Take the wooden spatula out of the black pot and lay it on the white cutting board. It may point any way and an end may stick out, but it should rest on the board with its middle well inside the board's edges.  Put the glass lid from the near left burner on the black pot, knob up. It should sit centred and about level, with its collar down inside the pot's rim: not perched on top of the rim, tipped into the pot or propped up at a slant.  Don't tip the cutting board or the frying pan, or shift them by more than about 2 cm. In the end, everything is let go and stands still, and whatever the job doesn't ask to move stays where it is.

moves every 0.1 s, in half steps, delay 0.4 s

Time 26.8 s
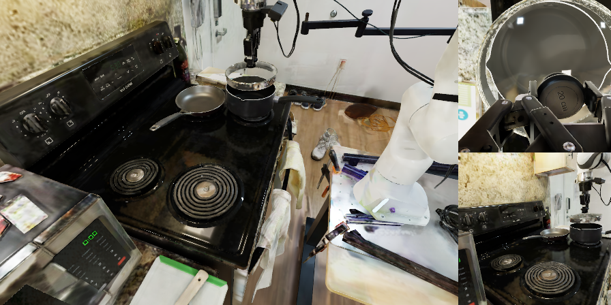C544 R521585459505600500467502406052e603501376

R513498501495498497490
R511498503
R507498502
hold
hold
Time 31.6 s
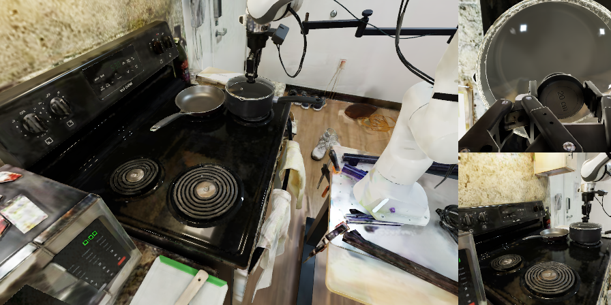C544 R522600459498600501468500405052e604500377

R499500502500500500536
R500500500500500500529
R501492498499500498520
R503480497499500498511
R501446498
R501414498
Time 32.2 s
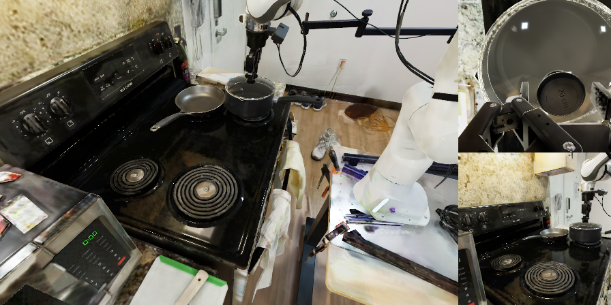C544 R522600460497600501468500405072e605500377

R501402496
R500404494
R500430494
R498456494
R497482495
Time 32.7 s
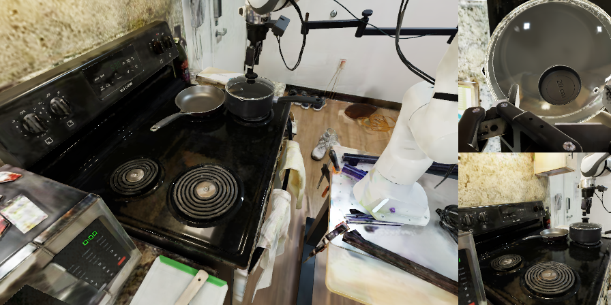C544 R522592460499600501468501405088e606500376

R497498495
R497504495
R497506495
R497506495
R497506495
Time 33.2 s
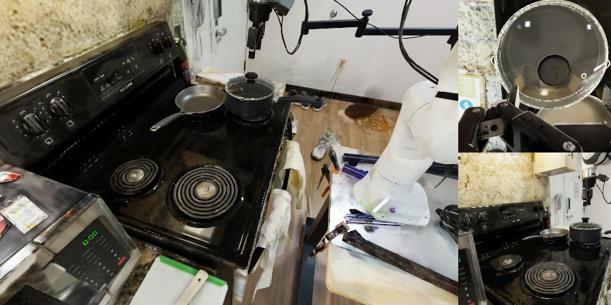C544 R523580460498600501468501405088e609499375

R497506497
R498506499
R498506501
R500504500
hold
hold
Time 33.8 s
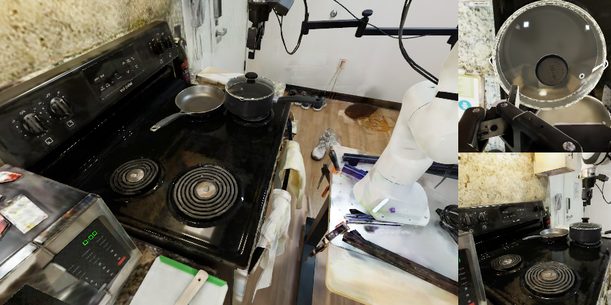C544 R522580460498600501468500405088e609499375

hold
hold
hold
hold
hold
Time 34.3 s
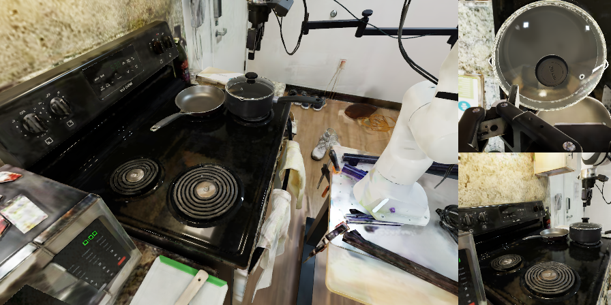C544 R522580460498600501468500405088e609499375

hold
hold
hold
hold
hold
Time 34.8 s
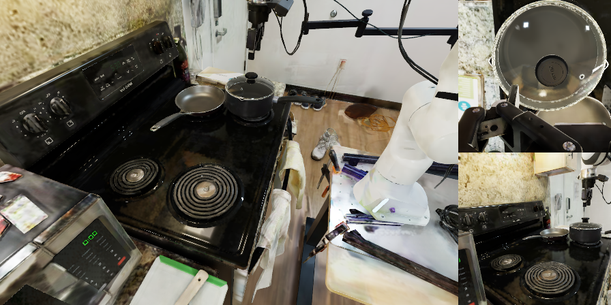C544 R522580460498600501468500405088e609499375

hold
hold
hold
hold
hold
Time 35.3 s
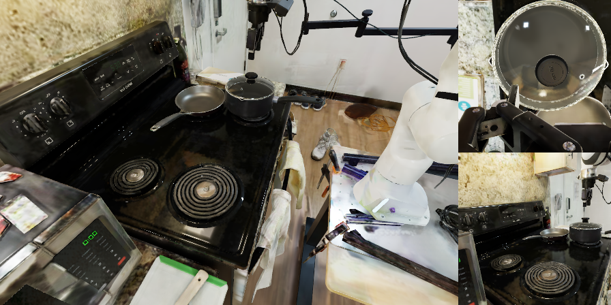C544 R522580460498600501468500405088e609499375

done
